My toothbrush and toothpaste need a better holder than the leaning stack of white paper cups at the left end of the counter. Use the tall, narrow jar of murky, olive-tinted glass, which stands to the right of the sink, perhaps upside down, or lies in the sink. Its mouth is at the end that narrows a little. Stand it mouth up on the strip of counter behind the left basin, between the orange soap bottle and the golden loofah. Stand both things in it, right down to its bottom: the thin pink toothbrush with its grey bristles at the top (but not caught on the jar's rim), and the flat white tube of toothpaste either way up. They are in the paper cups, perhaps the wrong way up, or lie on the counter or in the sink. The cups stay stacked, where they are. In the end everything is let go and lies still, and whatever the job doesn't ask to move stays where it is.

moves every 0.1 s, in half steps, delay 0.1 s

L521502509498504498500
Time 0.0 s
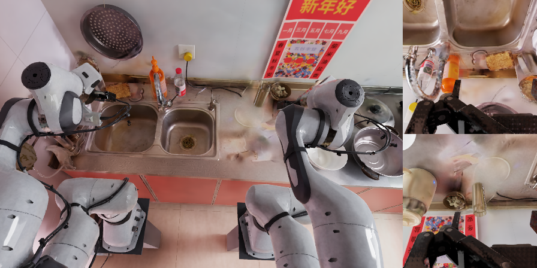C561 R591679378503587549400501505088e565637229 L410679386502588548400500503088e413637236

L541504518498506498500
L562506529496508496500
L564506530496508496500
L564506530496510496500
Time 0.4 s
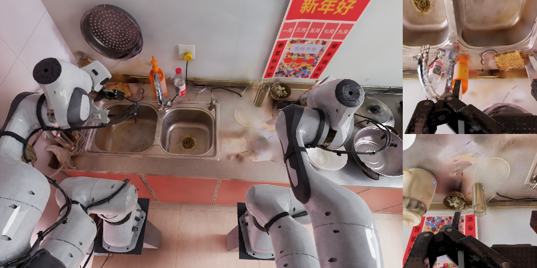C561 R591679378503587549400501505088e565637229 L420680390506589545400502509088e410632241

L564504530496508496500
L566506530496508496500
L566506530496510496500
L539504518498506496500
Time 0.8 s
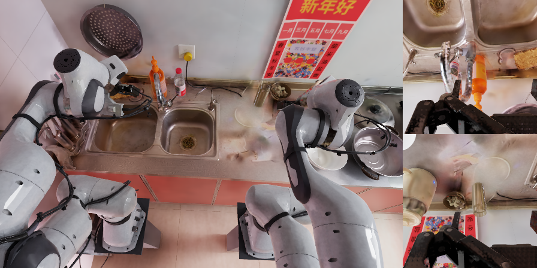C561 R591679378503587549400501505088e565637229 L434682396511590542401505516088e408625249

L539502518498504496500
L553504521498508496500
L572508532496510496500
L543506524498506498500
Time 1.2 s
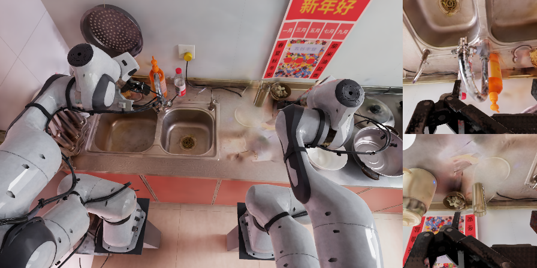C561 R591679378503587549400501505088e565637229 L445683401516591539403508522088e407621257

L539502518498506498500
L553506517500508496500
L572510528498510494500
L541508524498506496500
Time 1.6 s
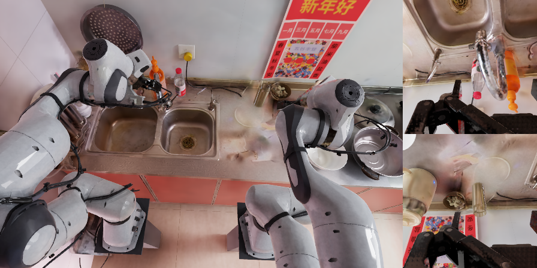C561 R591679378503587549400501505088e565637229 L456685405520591537404510527088e407616265

L539504518498506498500
L551506519500508496500
L574514526498510496500
L543510522500506498500
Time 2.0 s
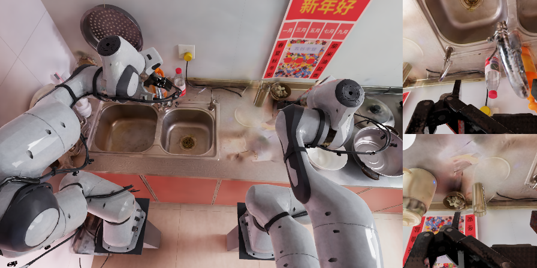C561 R591679378503587549400501505088e565637229 L466687409524591535406512532088e409613274

L539504518500506498500
L551506517502508496500
L571516524500512496500
L545512519500506498500
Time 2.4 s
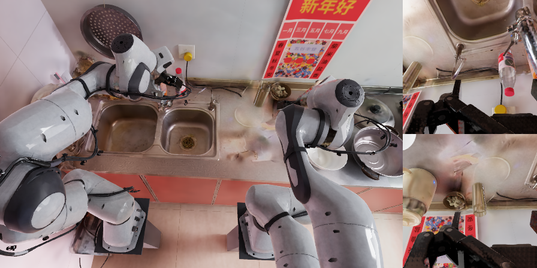C561 R591679378503587549400501505088e565637229 L477689412527590534408514538088e411611282

L539508516500506496500
L551510515502508496500
L571522522502510496500
L545516519502506498500
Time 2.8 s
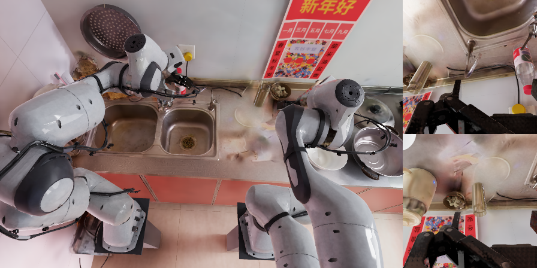C561 R591679378503587549400501505088e565637229 L488692416531589533411515543088e415609290

L541512514504506498500
L549516511506508498500
L571528516506508498500
L545520515504506498500
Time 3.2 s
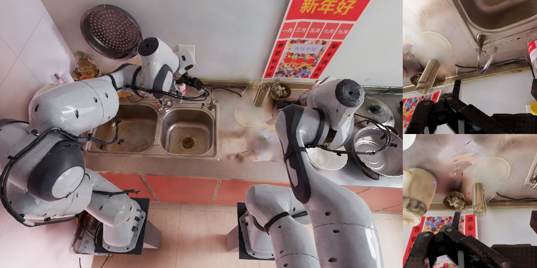C561 R591679378503587549400501505088e565637229 L498696418534588534414515548088e419609297

L537514512504506498500
L547520509508506498500
L569534514510506497500
L545526513506504498500
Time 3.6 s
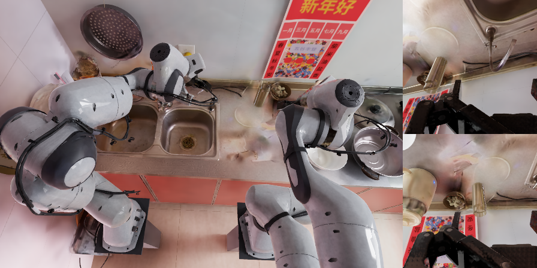C561 R591679378503587549400501505088e565637229 L509701421537585537416513553088e425609303

L535518514506504498500
L545520511510506497500
L567540512512506495500
L543528512506504498500
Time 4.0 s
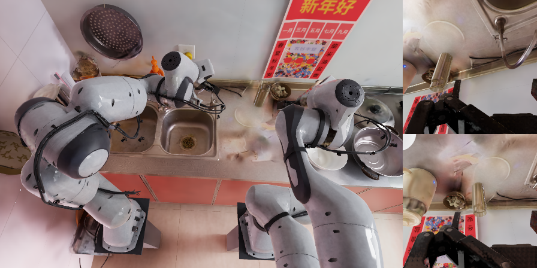C561 R591679378503587549400501505088e565637229 L518707423540582541418511557088e431610310

L535518514506504498500
L547518515510504497500
L565540516512504495500
L543530514508502496500
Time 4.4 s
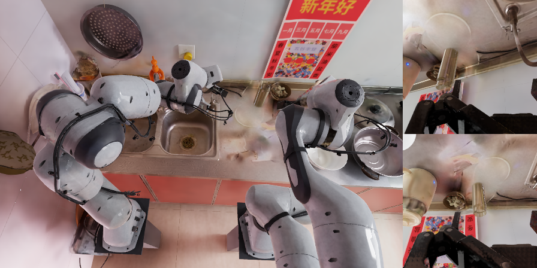C561 R591679378503587549400501505088e565637229 L528713425542579544420509560088e437613317

L537516516508504496500
L547516517510506495500
L565536522510504495500
L541528518506502498500
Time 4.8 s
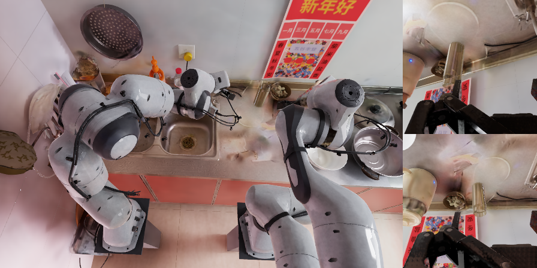C561 R591679378503587549400501505088e565637229 L538718429546575548422508563088e444617324

L537514516508502498500
L545516517510504495500
L565534522512506493500
L543526520508502496500
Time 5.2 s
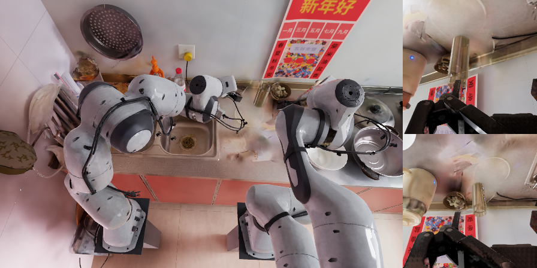C561 R591679378503587549400501505088e565637229 L548723432550570551424506565088e451623331

L537514520506502496500
L549514519508504496500
L566530526510506495500
L541526520508502498500
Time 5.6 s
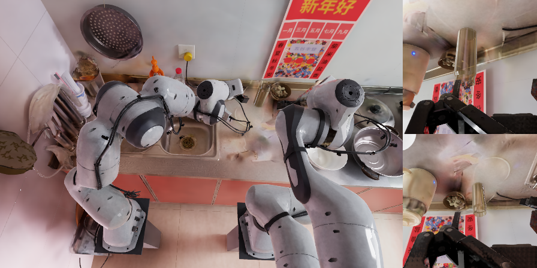C561 R591679378503587549400501505088e565637229 L557728436553566553426504568088e458630337

L539514518508502496500
L549512521508504496500
L566530530510506493500
L543522522508502496500
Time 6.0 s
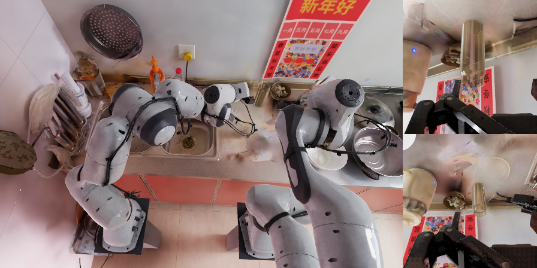C561 R591679378503587549400501505088e565637229 L567732440556561555428503570088e464639342

L535512516506502496500
L537508514506504498500
L545516519506504496500
L537520518506502496500
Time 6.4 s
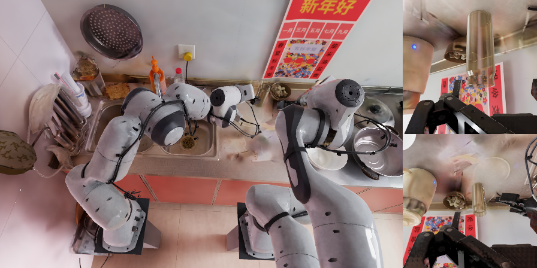C561 R591679378503587549400501505088e565637229 L575736443559558557430502571088e469647346

L529508512
L514502507
L512504507502500500500
L512506507
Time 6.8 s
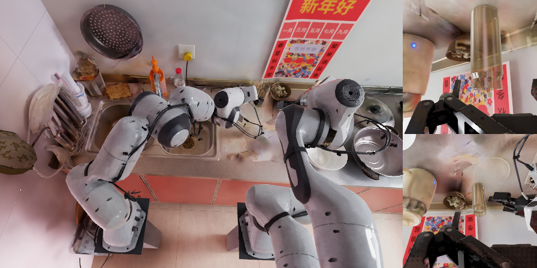C561 R591679378503587549400501505088e565637229 L578737445560556558430501572088e472653348

L516506507504502498500
L514504507
L512504507
L514506505502500498500
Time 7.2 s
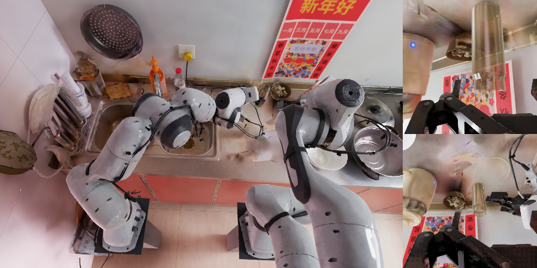C561 R591679378503587549400501505088e565637229 L581738446561554558431501572088e474655348

L512504503
L506504504
hold
hold
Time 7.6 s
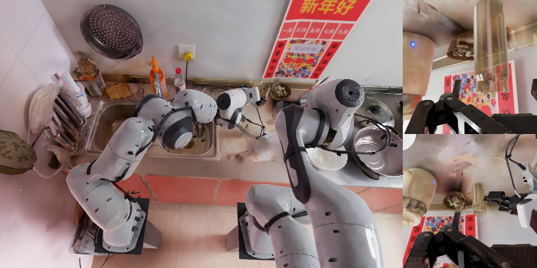C561 R591679378503587549400501505088e565637229 L583738447561553558431500572088e475658349

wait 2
L511510515
L520518529
L530528542
L537532544
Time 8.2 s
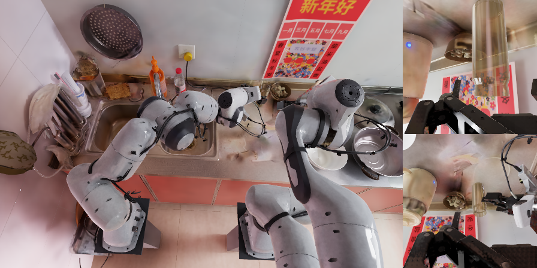C561 R591679378503587549400501505088e565637229 L586742451561553558431500572088e477665350

L538528540502502500500
L534522534
L528518526
L523518525
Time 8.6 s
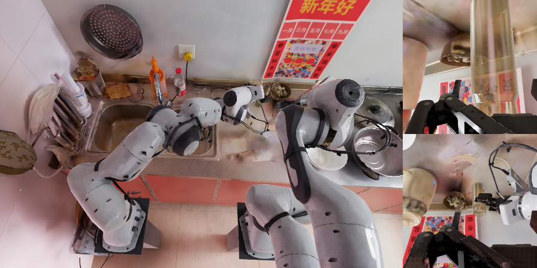C561 R591679378503587549400501505088e565637229 L593748458562553558431500573088e480678351

L517514519
L513510515
L506502508500500500460
L502498502500500500460
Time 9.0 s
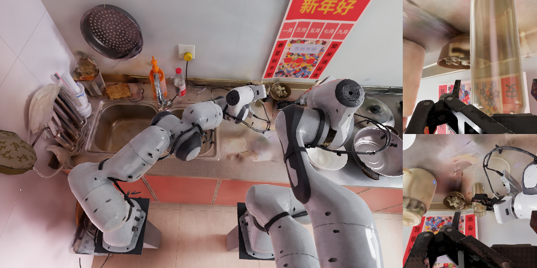C561 R591679378503587549400501505088e565637229 L596750461562553558431500573085e481686351

L498498502500498500460
L496500502500498500460
L498500500500500500460
L498500500500500500460
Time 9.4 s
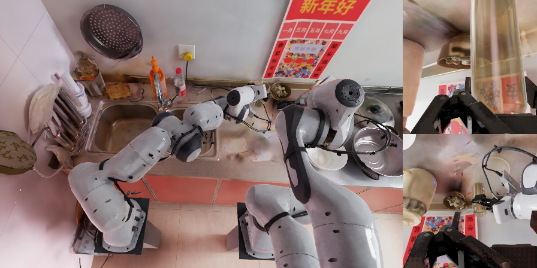C561 R591679378503587549400501505088e565637229 L596750461561553559431500572064e482686351

L492478494500500500460
L485458489
L483444485
L483450485
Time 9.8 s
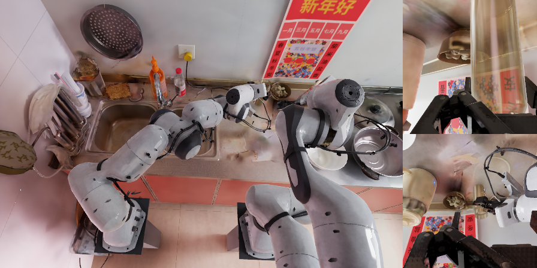C561 R591679378503587549400501505088e565637229 L594743459561553558431500572064e481679351

L489476491
L496494496
hold
L502496504
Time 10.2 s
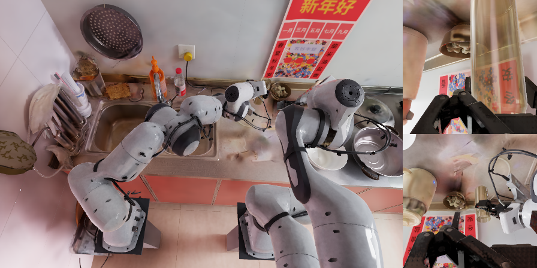C561 R591679378503587549400501505088e565637229 L592741458561553558431500572064e480672350

L502494504
hold
hold
hold
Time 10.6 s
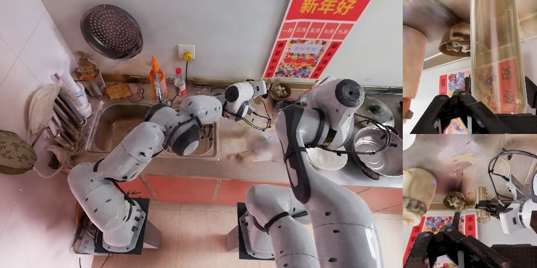C561 R591679378503587549400501505088e565637229 L592740458561553559431500572064e480673350

hold
hold
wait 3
L481490487492502502490
L464482474484502505490
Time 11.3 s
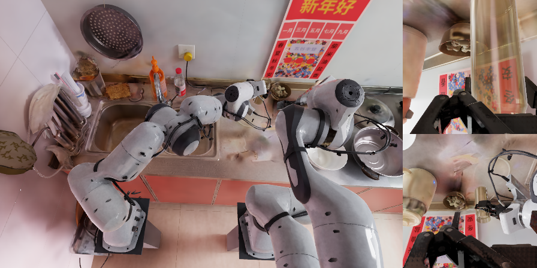C561 R592679378503587549400501505088e565637229 L592740458561554558431501572064e478668350

L444470463480502509490
L440470459478502509490
L441478457478502507490
L462488474486502505490
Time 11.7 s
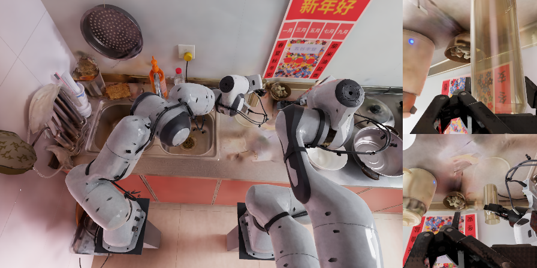C561 R592679378503587549400501505088e565637229 L581734450559565548432508573064e470653350

L462484474488502505490
L458482466484500505490
L440470459480500507490
L454476473486502505490
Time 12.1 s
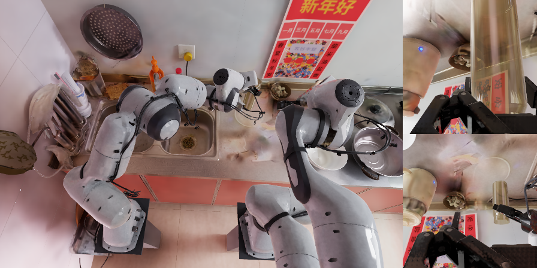C561 R592679378503587549400501505088e565637229 L572729445556572540432513572064e462643348

L462484472488502503490
L454486469486500503490
L438470459484500505490
L456472470488500505490
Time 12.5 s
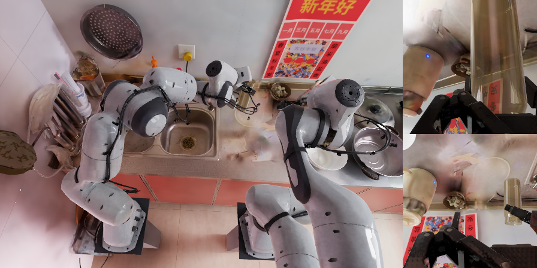C561 R592679378503587549400501505088e565637229 L562724439555577533432518571064e454634345

L460484472490500503490
L456486468488500503490
L436472460486502505490
L454474471490502505490
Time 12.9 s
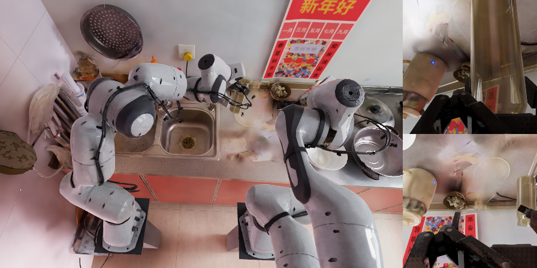C561 R592679378503587549400501505088e565637229 L553719433553581526432522570064e447626340

L462482474490500503490
L456486470490498501490
L436470464488500503490
L454476471492500502490
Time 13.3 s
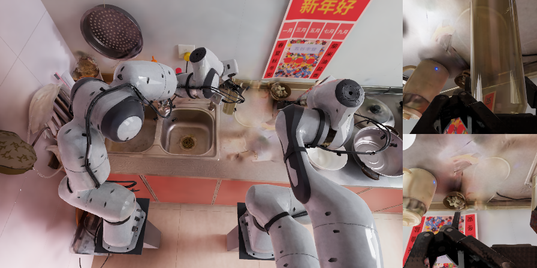C561 R592679378503587549400501505088e565637229 L543714428552583520432525569064e442620333

L462482474492500502490
L454484473490500503490
L434472464488500503490
L454474473494500500490
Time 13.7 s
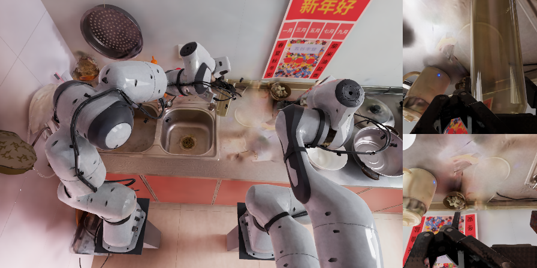C561 R592679378503587549400501505088e565637229 L534709423550585515432528567064e437616325

L462484474494500500490
L454486473492498502490
L432470468492500502490
L454476475
